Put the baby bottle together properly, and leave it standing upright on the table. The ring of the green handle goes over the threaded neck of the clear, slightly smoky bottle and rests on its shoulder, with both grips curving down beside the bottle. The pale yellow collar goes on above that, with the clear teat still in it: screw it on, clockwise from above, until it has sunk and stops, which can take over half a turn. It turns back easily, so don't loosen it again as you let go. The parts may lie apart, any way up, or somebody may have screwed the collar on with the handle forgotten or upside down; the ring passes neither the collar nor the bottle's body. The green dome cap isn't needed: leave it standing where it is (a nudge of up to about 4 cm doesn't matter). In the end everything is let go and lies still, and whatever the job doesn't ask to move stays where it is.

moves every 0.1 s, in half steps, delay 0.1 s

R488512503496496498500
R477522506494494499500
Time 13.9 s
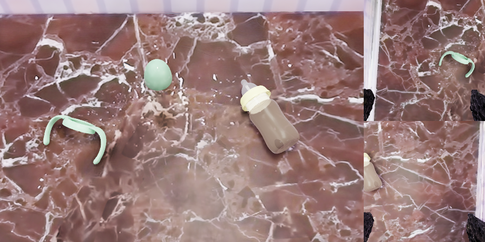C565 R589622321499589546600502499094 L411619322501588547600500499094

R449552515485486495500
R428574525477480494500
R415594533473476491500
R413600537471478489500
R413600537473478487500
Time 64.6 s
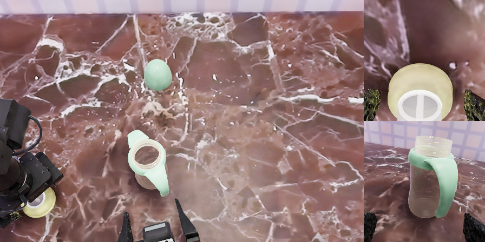C565 R483679294479508597597494522088 L427692301500600501572499569080

R508464517508508515500 L502502498498500500486
R506470516505506510500 L502502498498500500486
R505482514502504504500 L502502498500500500486
R505490514 L500502498498502500486
R505496512 L500502498498502500486
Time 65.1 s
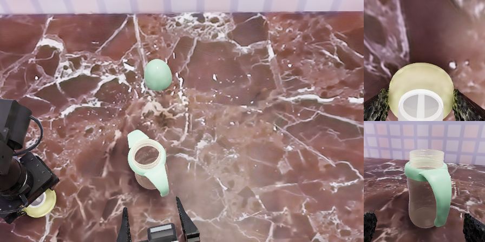C565 R483675295481501598598502519088 L427692301500600501572499569061

R505496510 L500502498500502500493
R503498506 L500502498500502500493
L500502498498502500493
hold
hold
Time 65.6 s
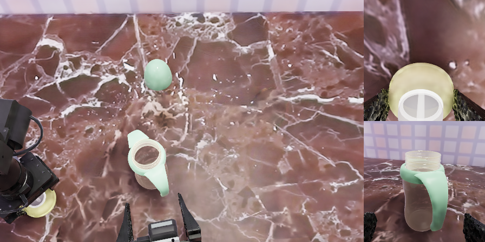C565 R484675296482501598598501517088 L427692301500600501572499570061

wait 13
R497504506 L500490498
R495510515 L500478498
R493526533500500502500 L502450498
R488544545 L504420500
R485544536 L502422504
R479534532 L517416510504494500490
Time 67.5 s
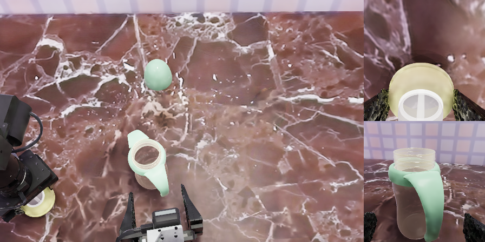C565 R485678302485501599599502515088 L428688302500600500573500569061

R475518531502494502500 L531418507500490500490
R474516539502494504500 L542410514500486500490
R479520530 L529428511500484500490
R480518524 L532436503496480500490
R478512518500494498500 L540440494492478501490
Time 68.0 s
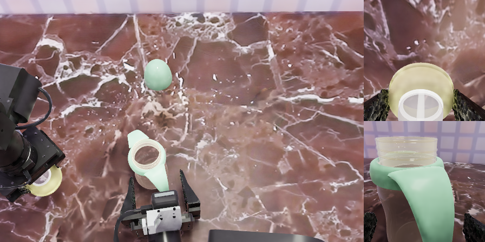C565 R484680309486501599599503514088 L435675306501600504572497570061

R478512522 L554428501494478501490
R482514520 L542434502496478500490
R483518516499496494500 L544438498496474500490
R483520510499496494500 L549442491494474501490
R483520508499496494500 L562436494494474501490
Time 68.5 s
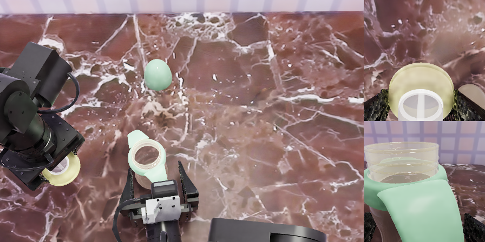C565 R484679313486500599599505514088 L446665308501600503566497575061

R484522506499496492500 L548444495496476500490
R486524503499496490500 L546450499494472501490
R486524501499496490500 L550454499494470503490
R488526499499496490500 L565450506494470503490
R488526499499498490500 L553456503496474502490
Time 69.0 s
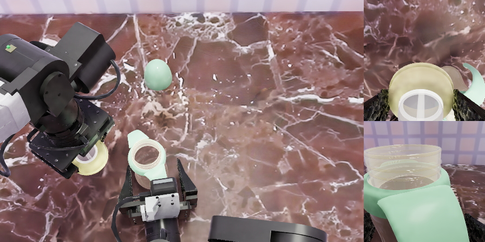C565 R483679314485500599599505515088 L460658310502600502559497581061

R490522499499498490500 L550464501496472502490
R494512499499498494500 L552472499496470502490
R496504498 L559476502496472502490
L553478503496474502490
L526480499496478502490
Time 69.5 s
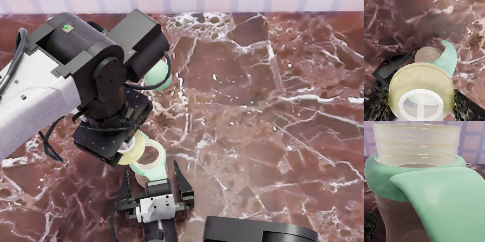C565 R482682314484501599599501516088 L475654313502600502549497587061

L514488497498482502490
L509496493498484502490
L514502495498488502490
L516504498498490500490
L515502505500490500490
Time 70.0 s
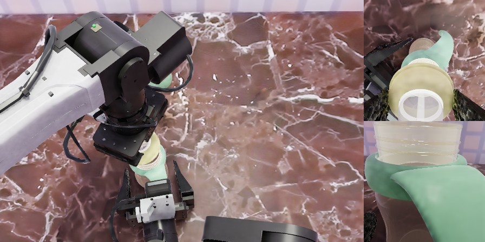C565 R482682314484501599599501516088 L480656313501600501543499590061

L515500507502490498490
L515494507504492496490
R500500500500500500493 L509496507504494496490
R500498500500500500493 L503500506502494498490
R500498500500500500486 L500504504
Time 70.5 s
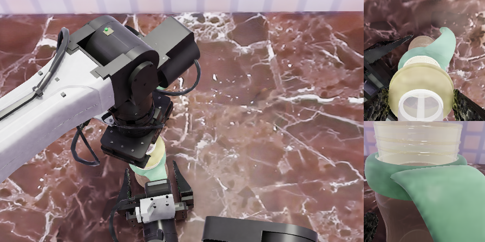C565 R482682314484501599599501516086 L481657312500600500541500591061

R500500500500500500486 L498504502
R500498500500500500486
R500498500500500500486
R500500500500500500486 L498496502
R500498500500500502486 L498496502
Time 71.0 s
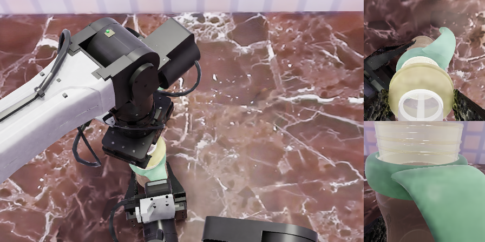C565 R482682314484501599599501516060 L482658313500600500540499592061

R500498500500500502486 L498498502
R500498500500500500486
R500498500500500500493
R500498500500500500493 L500500502
R500498500500500500493 L502506504502500498490
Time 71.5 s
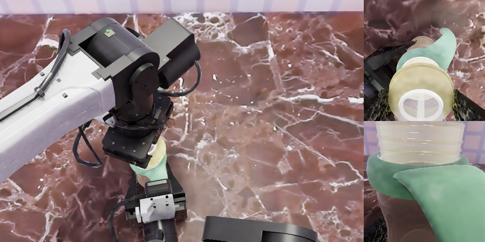C565 R482682314484501599599501516058 L482658313500600500539499592061

L500518504
L498530502
L498534502
L501528506
L503522506
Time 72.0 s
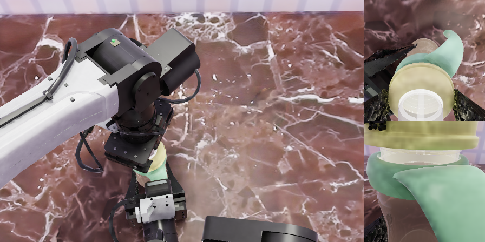C565 R482682314484501599599501516058 L481663312500600500539500592061

L503528506
L501534506
L498534504
L500536504
L498534502
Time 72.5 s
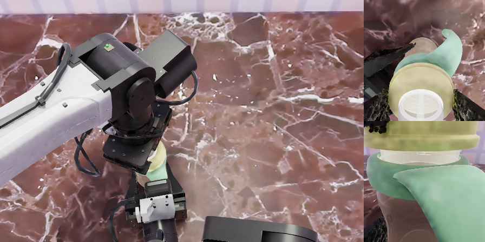C565 R482682314484501599599501516058 L481663312502600502539497592061

L496532498496500504490
L496530498497530506490
L498528498497558506490
L496528498497584508490
L498528500497598508490
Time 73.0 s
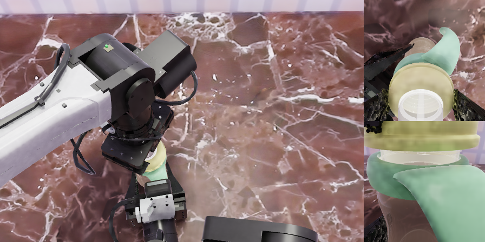C565 R482682314484501599599501516058 L481663312503600502550497587061

L498528500499604508490
L498530500499608506490
L498530500499610506490
L498530500499612508490
L496530498497612508490
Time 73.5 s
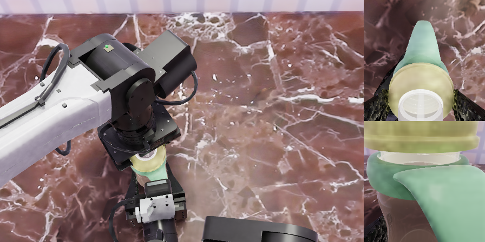C565 R482682314484501599599500516058 L481663312503600502589497545061

L496530498497612508490
L498526500499612508490
L496522498499610506490
L496520498499612506490
L494520501501628506490
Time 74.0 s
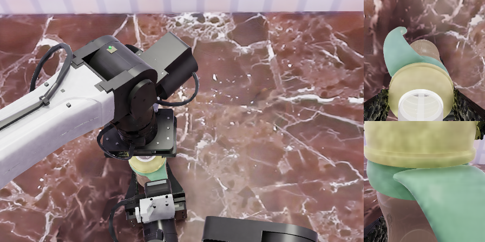C565 R482682314484502599599500516058 L481664313502600501600498497061

L494524501501658508490
L494526501501674508490
L496520500501668508490
L494524503501686508490
L494526501501666508490
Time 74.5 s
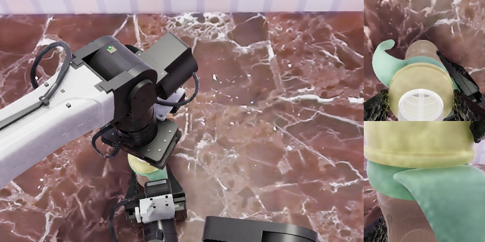C565 R482682314484502599599500516058 L481665313502600501583499444061

L494528501501648508490
L494530499501632508490
L492528499501622510490
L490526499501618510490
L490522499501616510490
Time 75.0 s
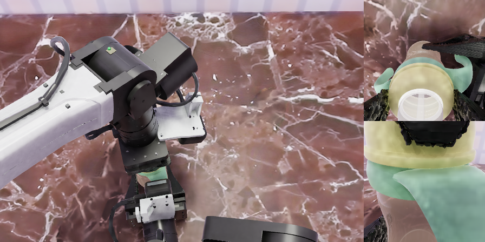C565 R482682314484502599599501516058 L482665313503600501521501402061

L488520505503638510490
L488522505503650510490
R496500498 L500500500500500500490
R484500498500490504490 L500500500500500500490
R480500496501486506490 L496502498
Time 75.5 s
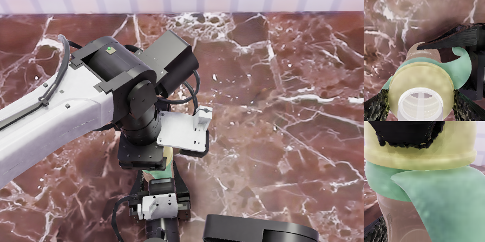C565 R485682315490501600600499510059 L484664314507600502492502400061

R485500495500490504490
R490500497500492502490
R492500497500494502490
R492500497 L500500502502516500490
R492500497 L502500502502526500490
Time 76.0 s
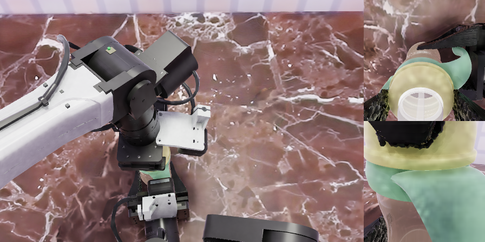C565 R483682315487501599599500513058 L483664314506600502495502400061

R492500497 L500500500500500500490
R492500499
R494500499
R494500499
hold
hold
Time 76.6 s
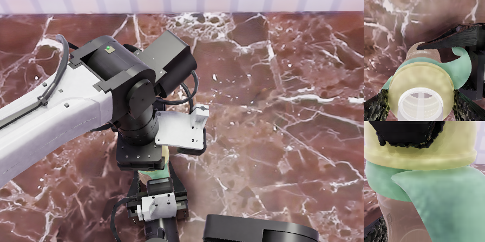C565 R483682315486502599599501514058 L483664314505600501496501400061

hold
L502500502502504498514
L502500502502504498510
L504500502502504498506
R519502504502512500490
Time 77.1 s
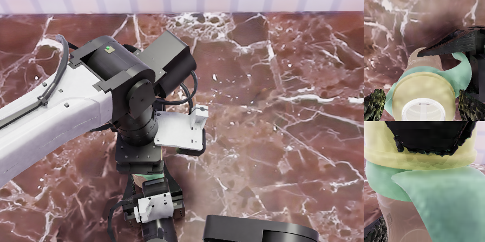C565 R479682314478502598598501522058 L482665313505600501495501400071

R525502506502516500490
R525502508500516500490
R523502506500516500490
R521502506500514500535 L500490500
R517502504500510500535 L498482500
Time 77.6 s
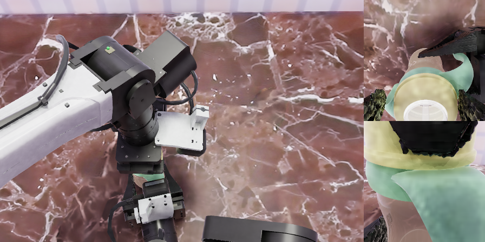C565 R480682314481501598598501519064 L483665314506600501495501400071

R508490503500506502521 L496460500
R502478502501502506500 L496438502
R503472472500500504500 L494418501
R506468441 L489414493
R512464414498498500500 L482434486495500507500
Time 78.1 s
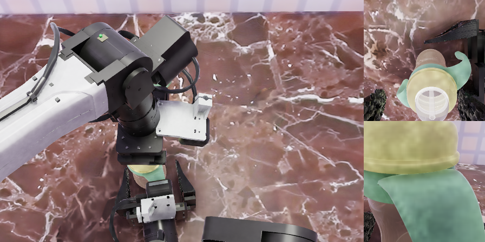C565 R482681313485500599599502515091 L485657316509599505494505400071

R519464404 L480454482493500509500
R521470428498502496500 L478478482491500509500
R523482451497504494500 L481490486491500509500
R522494480499506492500 L485494489493500507500
R520498494499504492500 L491494491495500507500
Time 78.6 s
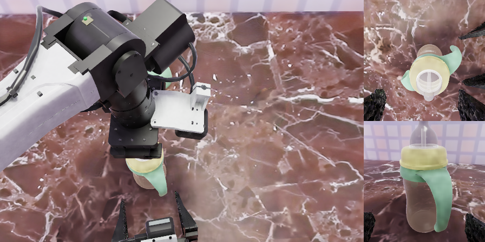C565 R482676297483500599598504517091 L484650315509600504494505400071

R514498497499502492500 L493494493494498505500
R510498497499500492500 L493494495494498505500
R510498497499498492500 L493496495496498504500
R508498497499498492500 L495498494
R504496498499498494500 L496500496
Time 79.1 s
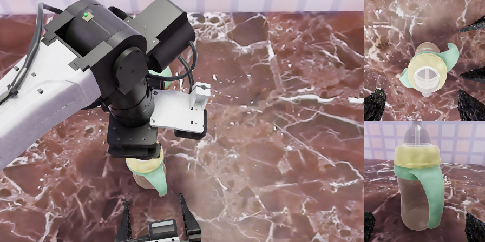C565 R484677297486501599599502514091 L483649314507600503493503400071

R500494496
R498496498
hold
hold
hold
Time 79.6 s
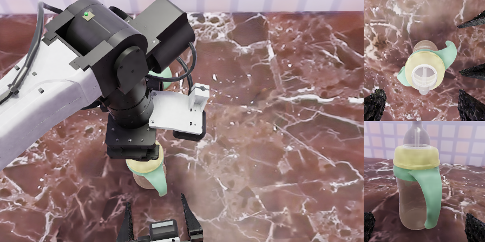C565 R485676297485501599599500515091 L482649314506600502493502400071

hold
hold
hold
hold
hold
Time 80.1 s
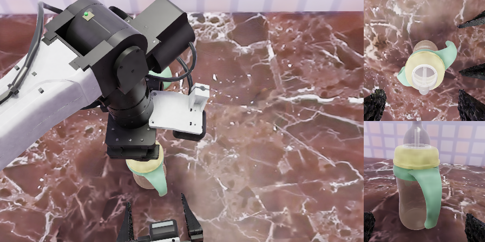C565 R485676297485501599599500515091 L482649314506600502493502400071

hold
hold
hold
hold
hold
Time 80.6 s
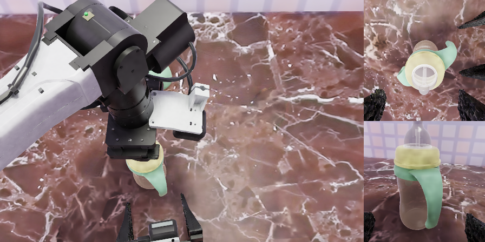C565 R485676297485501599599500515091 L482649314506600502494502400071

hold
hold
hold
hold
hold
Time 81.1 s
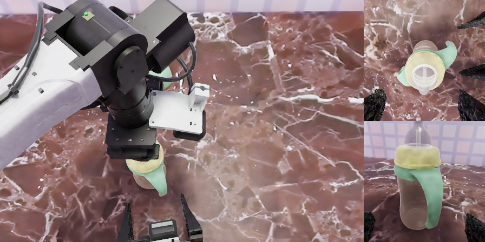C565 R484676297485501599599500515091 L482649314506600502494502400071

done
